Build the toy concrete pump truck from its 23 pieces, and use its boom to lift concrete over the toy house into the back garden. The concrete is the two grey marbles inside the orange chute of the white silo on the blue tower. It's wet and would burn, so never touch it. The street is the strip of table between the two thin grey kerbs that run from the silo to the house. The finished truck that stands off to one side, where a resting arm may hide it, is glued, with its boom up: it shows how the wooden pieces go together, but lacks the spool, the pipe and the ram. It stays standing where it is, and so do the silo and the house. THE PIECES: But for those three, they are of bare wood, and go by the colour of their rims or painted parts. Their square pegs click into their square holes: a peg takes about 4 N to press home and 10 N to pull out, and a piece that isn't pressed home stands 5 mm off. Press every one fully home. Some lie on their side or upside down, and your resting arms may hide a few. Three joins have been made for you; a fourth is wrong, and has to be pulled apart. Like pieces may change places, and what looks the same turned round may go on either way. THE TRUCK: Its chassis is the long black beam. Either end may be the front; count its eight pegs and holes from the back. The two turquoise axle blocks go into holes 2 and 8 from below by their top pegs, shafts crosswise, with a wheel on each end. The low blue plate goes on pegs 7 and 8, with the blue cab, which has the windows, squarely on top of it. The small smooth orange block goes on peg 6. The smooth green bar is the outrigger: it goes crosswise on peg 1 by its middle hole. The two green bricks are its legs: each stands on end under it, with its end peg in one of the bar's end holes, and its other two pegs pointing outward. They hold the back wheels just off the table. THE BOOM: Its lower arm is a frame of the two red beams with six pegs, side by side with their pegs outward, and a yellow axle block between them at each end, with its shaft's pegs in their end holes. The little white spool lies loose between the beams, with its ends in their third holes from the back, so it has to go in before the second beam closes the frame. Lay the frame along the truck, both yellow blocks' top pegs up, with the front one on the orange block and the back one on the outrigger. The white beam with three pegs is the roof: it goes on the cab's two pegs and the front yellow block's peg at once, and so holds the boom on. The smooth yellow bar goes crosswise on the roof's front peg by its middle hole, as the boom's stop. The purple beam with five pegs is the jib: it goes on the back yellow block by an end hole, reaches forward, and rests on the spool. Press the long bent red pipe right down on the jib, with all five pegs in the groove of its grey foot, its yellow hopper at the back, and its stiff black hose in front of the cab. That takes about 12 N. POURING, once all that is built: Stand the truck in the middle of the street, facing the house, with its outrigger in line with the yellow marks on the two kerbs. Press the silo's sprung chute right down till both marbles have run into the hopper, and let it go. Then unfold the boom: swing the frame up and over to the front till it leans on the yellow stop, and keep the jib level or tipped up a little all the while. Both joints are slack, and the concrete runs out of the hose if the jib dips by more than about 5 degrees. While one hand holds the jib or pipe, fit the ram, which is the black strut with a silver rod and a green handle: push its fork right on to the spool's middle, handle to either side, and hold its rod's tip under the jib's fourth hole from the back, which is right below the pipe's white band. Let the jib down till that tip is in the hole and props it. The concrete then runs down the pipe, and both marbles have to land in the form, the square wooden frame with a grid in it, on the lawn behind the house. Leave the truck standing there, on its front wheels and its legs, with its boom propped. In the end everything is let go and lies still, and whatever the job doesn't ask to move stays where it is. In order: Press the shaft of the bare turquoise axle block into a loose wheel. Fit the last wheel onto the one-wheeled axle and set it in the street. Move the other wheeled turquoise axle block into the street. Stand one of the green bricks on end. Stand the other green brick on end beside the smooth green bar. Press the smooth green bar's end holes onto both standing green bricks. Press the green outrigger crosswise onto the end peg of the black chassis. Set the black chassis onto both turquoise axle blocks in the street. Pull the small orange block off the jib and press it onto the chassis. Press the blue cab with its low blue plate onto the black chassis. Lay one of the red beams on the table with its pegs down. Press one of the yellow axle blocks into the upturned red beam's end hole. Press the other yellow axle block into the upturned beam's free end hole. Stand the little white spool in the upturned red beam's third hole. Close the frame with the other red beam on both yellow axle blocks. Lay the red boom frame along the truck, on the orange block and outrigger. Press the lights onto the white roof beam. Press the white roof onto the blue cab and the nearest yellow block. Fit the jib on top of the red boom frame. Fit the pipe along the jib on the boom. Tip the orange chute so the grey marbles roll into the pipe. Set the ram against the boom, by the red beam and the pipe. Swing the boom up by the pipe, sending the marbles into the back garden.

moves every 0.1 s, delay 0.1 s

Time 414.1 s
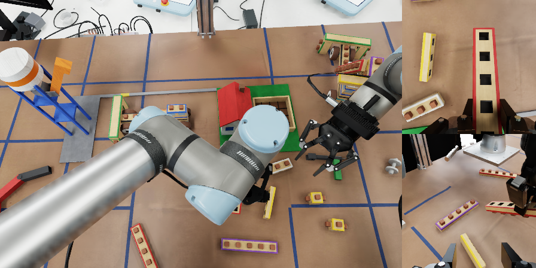C566 R556660294439559447433498574051 L517674295496600502401496513031

R519507492501511497500 L500514500489497500490
R519509492501511496500 L500515500488497500490
R519511492501512496500 L500515500487497499490
R519512492501512496500 L500516500487497499490
R514510494501509497500 L500512501490498499490
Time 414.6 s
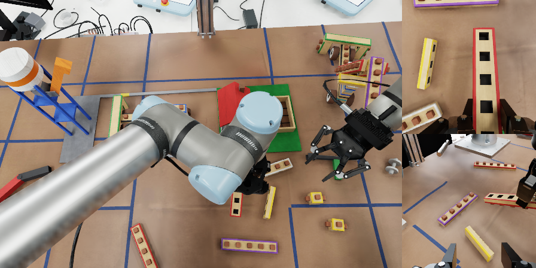C566 R562662292436562454442500581051 L517678295496599489401497511031

R513512494501509497500 L500512501491498500490
R511514495501509497500 L500512501491498500490
R511517495501510497500 L500512500490498500490
R511519495501511496500 L500513500489497500490
R512520495501511496500 L500513500489497500490
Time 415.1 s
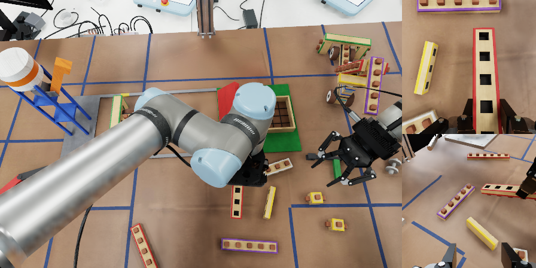C566 R566666290434565461450501587051 L517682295496598479400498509031

R511519495501510496500 L500513500489497500490
R511519495502510496500 L500513500489498500490
R511519495502510497500 L500513500489498500490
R511520496502510497500 L500514501489498500490
R511521496501511497500 L500514501489497500490
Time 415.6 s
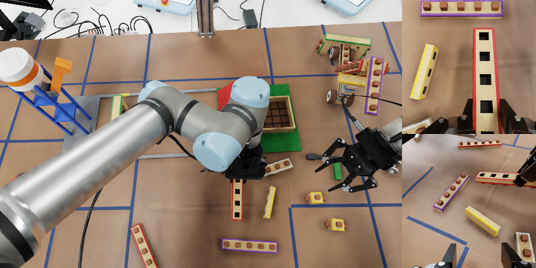C566 R569672289433568469459501591051 L517686294497595468400499506031

R511521496501511496500 L500514501489497499490
R511520496501511496500 L500513500489497499490
R511520495501510496500 L500513500490498499490
R511520495501510497500 L500513500490498500490
R511520495501510497500 L500513500490498500490
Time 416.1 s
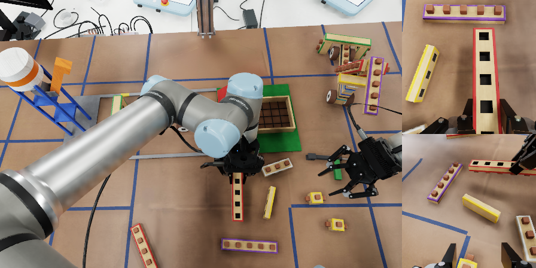C566 R573678287433571477470502595051 L517691294498590457400500503031

R511521495501511497500 L500513501490498500490
R511520495501511497500 L500513501491498500490
R511520496501510496500 L500512501491498500490
R508515497501508497500 L500509500493498500490
R507514497501507497500 L500509500495499500490
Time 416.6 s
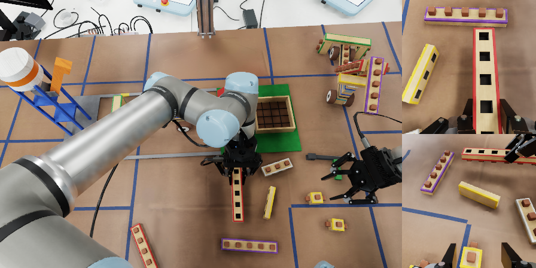C566 R576684286434573485480502598051 L516694294499586448400500502031

R507513497501507498500 L500509500496499500490
R507512497501507498500 L500509501
R507512497501507498500 L500508501
R506511497501506498500 L500508501
R506511497501506498500 L500507501499500500490
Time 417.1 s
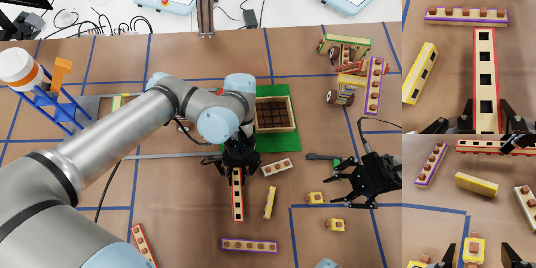C566 R579688285435575490487501599051 L516697294499583445400500501031

R505510498501505498500 L501507501
R504509498501505499500 L501506501498500500490
R504508498500504499500 L501506501
R504507498500504499500 L500505501
R503506498500504499500 L500505500
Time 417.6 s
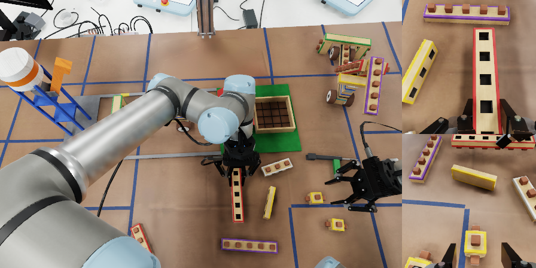C566 R580691284436576494492501600051 L517699294499583444400500501031

R503506499500503499500 L500505500
R502505499500503499500 L500505500
R502505499 L500505501
R502504499 L500505500
R501504499501502500500 L500505500
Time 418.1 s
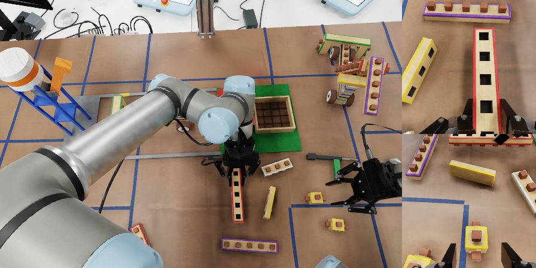C566 R581693284436577496495501600051 L517700294499582443400500501031

R501503499 L500505500
R501503499500502500500 L500505500
R501503499500502500500 L500505500
R501503499500502499500 L500505500
R501503499 L500505500
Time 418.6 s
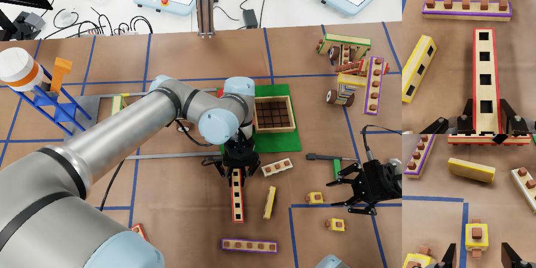C566 R582694284437577497496500600051 L517701295499582443400500501031

R501503499 L500505500
R501502499 L499505500
L499505499
L499504499
L500503499
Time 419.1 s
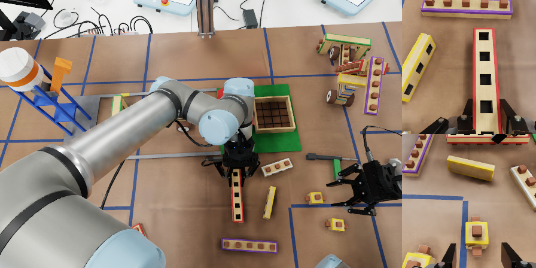C566 R582695284437578498497500600051 L517703295499582443400500501031

L500503500
hold
hold
hold
L500501500500499500516
L500500500500499500516
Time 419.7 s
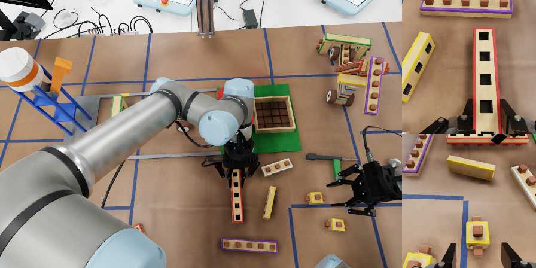C566 R582695284437578498497500600051 L517703294499582443400500501031

L500500500500499500516
L500500500500500500516
L499500500500500500514
hold
hold
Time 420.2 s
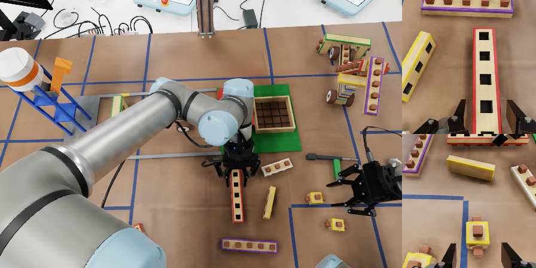C566 R582695284437578498497500600051 L517703294500582443400500500047

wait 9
R498503500 L501496502
R496505500 L501492505
R494508500500501500500 L501488508
R492509499 L501485511
R492510499 L500485511
R492510499 L500485511
R492510499 L500486510
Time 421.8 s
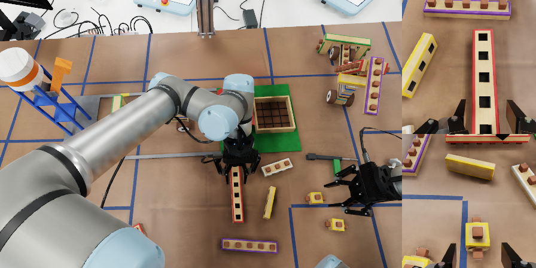C566 R581697284437578499498500600051 L516700296500582443400499500047

R493508500 L500489508
R493508500 L500491507
R493507500 L500492506
R493508499 L500493505
R493508499 L501494505
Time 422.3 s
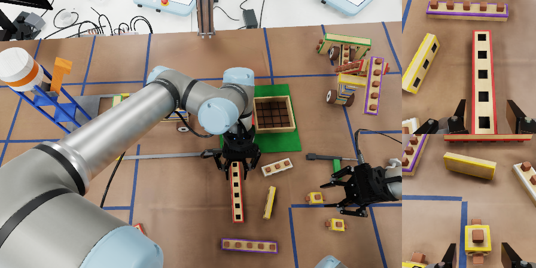C566 R579699284437578499498500600051 L516697299500582443400499500047

R493508499 L501495505
R494507499 L501495504
R494506499 L500496504
R495505499 L500497503
R495505499 L500498502
